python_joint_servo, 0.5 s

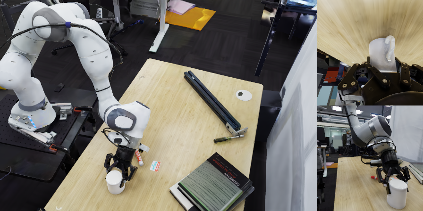R joints 12 35 -26 -125 -47 142 139, 457 -246 52, -22 -64 -74, 95 -31 -1, 68. Camera 756 -743 1061, -15 69 -71, 98 21 0
arm.servo_j([0.211, 0.618, -0.454, -2.185, -0.826, 2.476, 2.429])
arm.gripper.move(0.068)

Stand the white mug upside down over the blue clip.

arm.servo_j([0.217, 0.653, -0.455, -2.142, -0.832, 2.442, 2.436])
arm.gripper.move(0.028)
